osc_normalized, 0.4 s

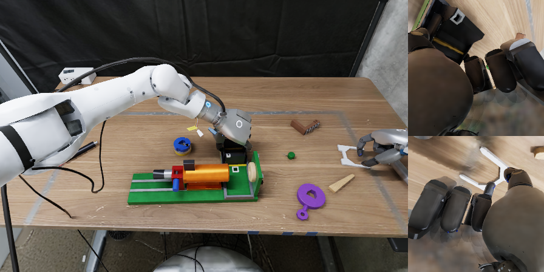R 509 -475 42, 2 14 -99, -99 16 0, 23, tips -55 -149 226, -53 -180 226, -27 -140 130, -8 -146 122, 9 -152 116. L 549 -68 52, 43 1 -90, 4 -100 1, 65, tips -68 135 220, -71 216 219, -28 152 127, -8 158 118, 9 162 111. Camera 64 4 642, 67 3 -74, 2 -100 -2

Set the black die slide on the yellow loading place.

[0.000, 0.000, 0.000, 0.000, 0.000, 0.000, 0.54, 0.000, 0.000, 0.000, 0.000, 0.000, 0.000, 0.000, 0.000, 0.000, 0.000, 0.000, 0.000, 0.000, 0.000, 0.000, 0.001, -0.003, -0.002, -0.018, -0.001, 0.000, -0.74, -0.019, -0.047, -0.006, -0.022, 0.050, -0.009, 0.000, 0.000, 0.000, 0.000, 0.000, 0.000, 0.000, 0.000, 0.000]
